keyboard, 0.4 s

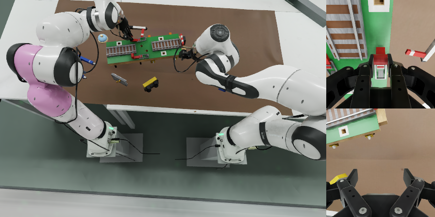R 151 848 542, -16 94 30, 98 18 -5, 82. L -185 926 746, 27 96 5, -15 -1 99, 25. Camera 1042, 1 95 30, 100 -1 0

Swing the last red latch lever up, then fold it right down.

L> d14 r11 w2 x24
